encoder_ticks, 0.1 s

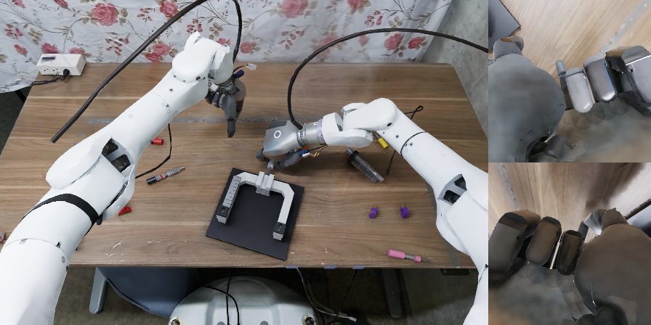R joints -2 -39 -66 -62 -68 50 -6, 576 -84 33, 21 3 -98, -49 -86 -13, 13, tips -47 -142 236, -47 -164 236, -18 -133 139, 0 -134 138, 15 -145 126. L joints -9 9 60 -52 41 6 -62, 632 37 119, -41 27 -87, 90 0 -43, 55, tips -68 131 222, -70 199 222, -27 150 121, -12 153 121, 8 162 108. Camera 32 1 866, 55 -1 -84, -1 -100 0
2027,1600,1294,1340,1273,2621,1982,13,-47,-142,236,-47,-164,236,-18,-133,139,0,-134,138,15,-145,126,1950,2146,2736,1459,2512,2121,1342,55,-68,131,222,-70,199,222,-27,150,121,-12,153,121,8,162,108

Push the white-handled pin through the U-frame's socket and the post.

2025,1599,1295,1338,1273,2619,1982,0,-47,-142,236,-47,-164,236,-18,-133,139,0,-134,138,15,-145,126,1950,2146,2736,1459,2512,2121,1342,58,-68,132,222,-69,198,222,-27,150,121,-12,153,121,8,162,108
